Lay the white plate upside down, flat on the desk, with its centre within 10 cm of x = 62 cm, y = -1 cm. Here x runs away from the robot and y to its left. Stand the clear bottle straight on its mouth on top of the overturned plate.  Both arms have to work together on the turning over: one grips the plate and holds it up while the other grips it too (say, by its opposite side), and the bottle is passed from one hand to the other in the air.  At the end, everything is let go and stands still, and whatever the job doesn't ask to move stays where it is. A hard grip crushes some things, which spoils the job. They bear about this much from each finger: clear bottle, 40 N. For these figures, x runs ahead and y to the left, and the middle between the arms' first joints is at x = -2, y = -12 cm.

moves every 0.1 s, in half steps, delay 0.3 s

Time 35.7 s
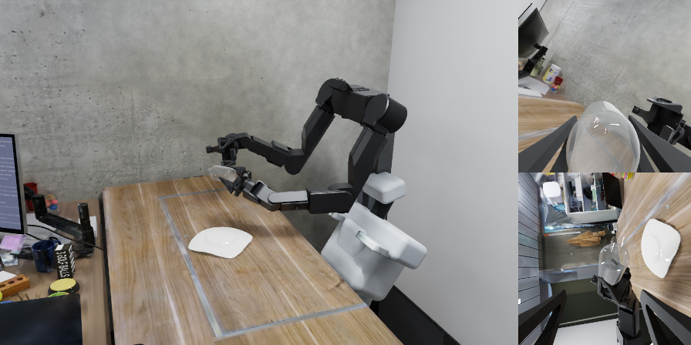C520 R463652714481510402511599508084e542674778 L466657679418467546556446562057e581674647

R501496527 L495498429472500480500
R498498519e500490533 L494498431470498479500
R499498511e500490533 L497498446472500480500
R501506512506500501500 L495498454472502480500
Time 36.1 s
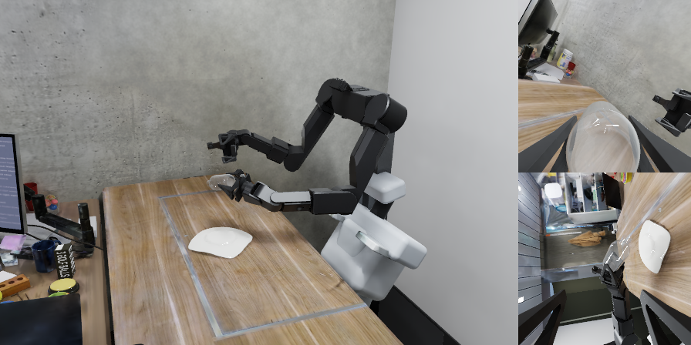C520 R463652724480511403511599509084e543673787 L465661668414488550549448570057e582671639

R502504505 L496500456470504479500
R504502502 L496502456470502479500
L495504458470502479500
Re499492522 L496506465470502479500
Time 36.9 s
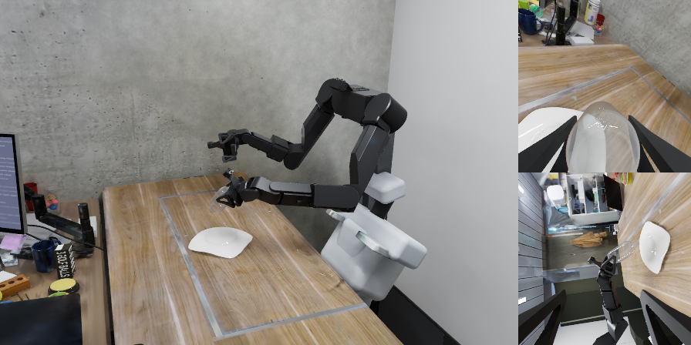C520 R463651726480510403511599508084e543671792 L465670650420539546534465587057e579660623

L496522471471498473500
L498518477474500475500
L497508483483500485500
Re499494513 L495506487484500488500
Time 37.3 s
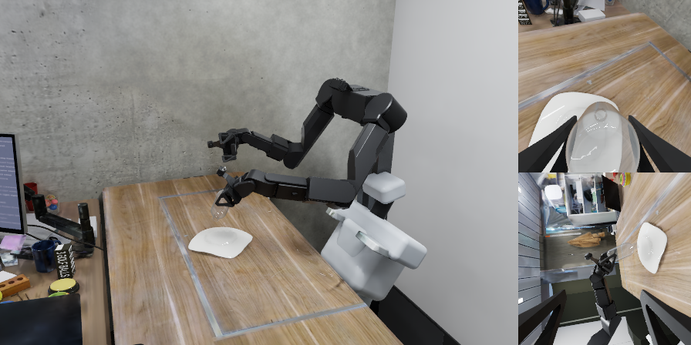C520 R463652727479511403510599509084e543671794 L464673645430561537530478593057e575654620

Re498494514 L499514488480500482500
R500504504 L496512489482500483500
R498500504 L493506497482500483500
L496510500478500481500
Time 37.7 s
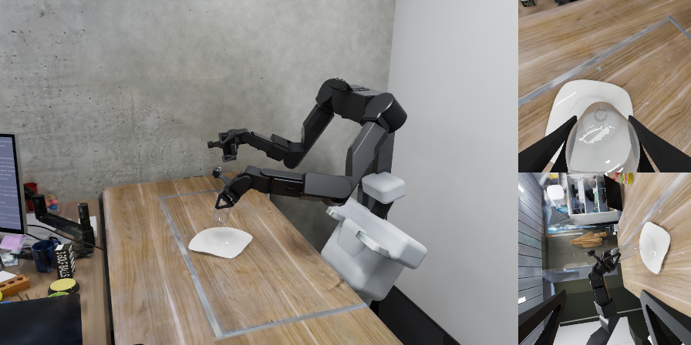C520 R463651726480510403511599508084e543671794 L464676642439574528528487595057e571650619

L495508506484502486500
L496504505491502491500
L496502498495500496500
L496500498
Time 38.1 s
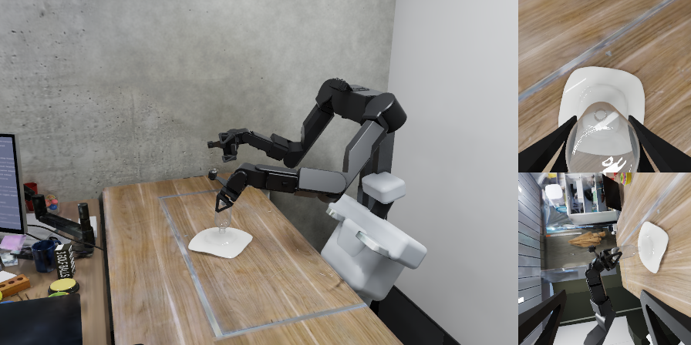C520 R463651726480511403510599509084e543670795 L465678641448584517527497596057e567646620

L496498500
L495498502
L495498502
L497498503
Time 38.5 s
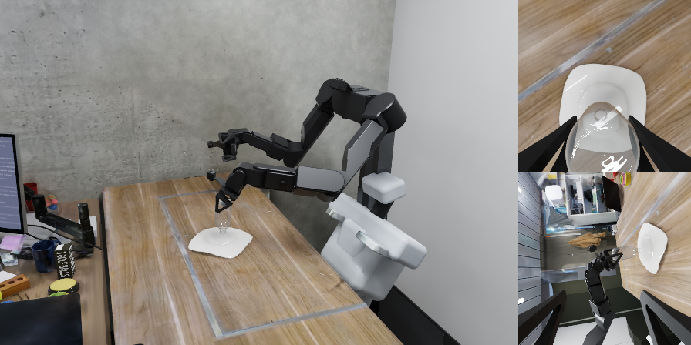C520 R463651726479511403510599509084e543670795 L465679641451586515527499596057e565645620

hold
hold
hold
L500506500
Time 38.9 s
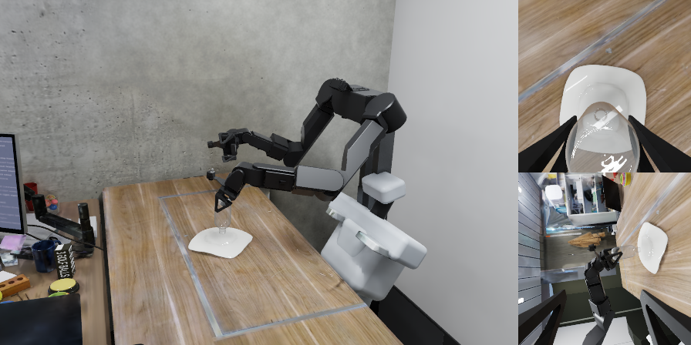C520 R463651726479511403510599509084e542670795 L464678641451586515527499596057e565645620

L500512500
L502512501
L504516502
L503520503
L504522502
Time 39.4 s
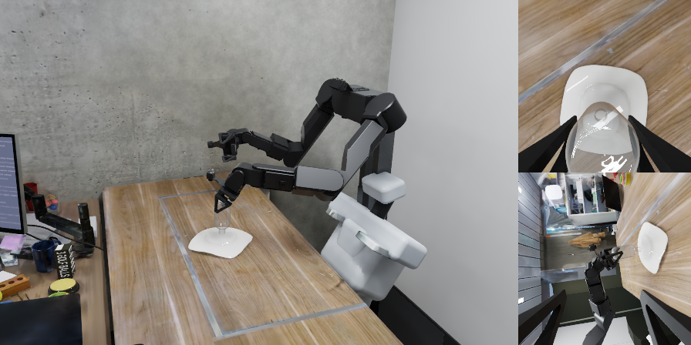C520 R463651726480511403510599509084e542670795 L464679641451586514527500596057e565645621

L504522502
L505522503
L507522503
L506524505
